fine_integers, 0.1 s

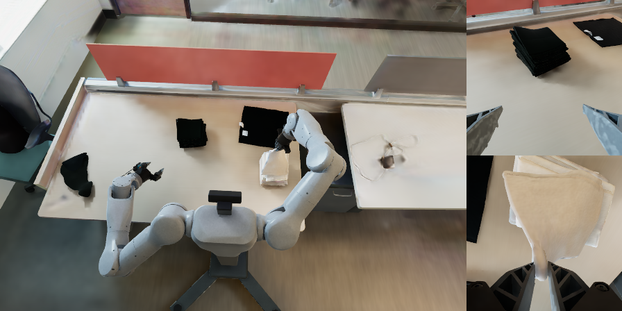R 468 -233 251, -9 29 -95, -96 -28 0, 9. L 351 405 203, 76 -30 -58, -37 -93 0, 82. Camera -196 -40 1414, 47 3 -88, 6 -100 0
46843,-23282,25090,-23554,17605,3630,882,35060,40451,20283,25980,-4964,13413,8247

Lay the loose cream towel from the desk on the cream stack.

46840,-23270,25082,-23566,17602,3661,0,35060,40451,20283,25980,-4964,13413,8260
